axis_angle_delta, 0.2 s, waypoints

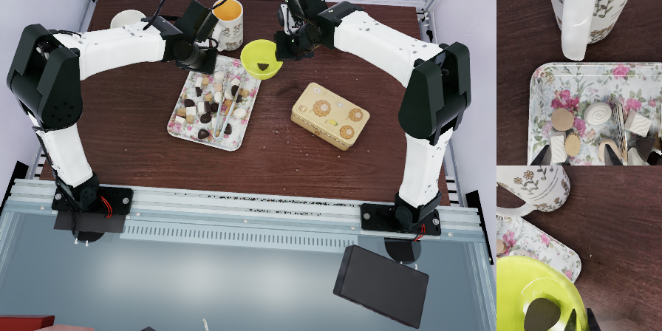R 413 -64 118, 37 38 -85, 33 -91 -26, 8. L 392 139 84, 48 -13 -86, -21 -98 3, 44. Camera -157 -6 780, 34 1 -94, 6 -100 1

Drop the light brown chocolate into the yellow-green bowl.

right position: -0.1 0.0 0.0; rotation: -0.13 -0.34 -0.93 0.3; gripper: 0.2
left position: 1.3 0.8 1.4; rotation: -0.06 -0.98 0.17 5.9; gripper: 4.4
